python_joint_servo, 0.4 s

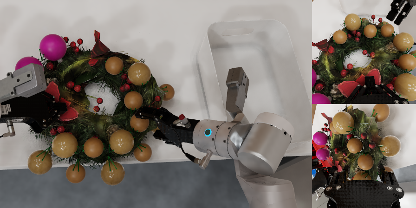R joints 29 13 -6 -82 123 47 -74, 539 -138 115, 38 53 -76, -44 -62 -65, 59. L joints -53 17 46 -40 -16 5 -60, 582 31 94, 22 -80 -56, -97 -25 -2, 1. Camera 294 -4 855, 36 -18 -92, -7 -98 17
right.servo_j([0.510, 0.234, -0.097, -1.429, 2.154, 0.825, -1.288])
right.gripper.move(0.059)
left.servo_j([-0.931, 0.289, 0.801, -0.690, -0.271, 0.081, -1.042])
left.gripper.move(0.001)

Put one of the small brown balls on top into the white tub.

right.servo_j([0.525, 0.278, -0.154, -1.411, 2.180, 0.784, -1.262])
left.servo_j([-0.923, 0.292, 0.822, -0.659, -0.248, 0.082, -1.040])
left.gripper.move(0.002)
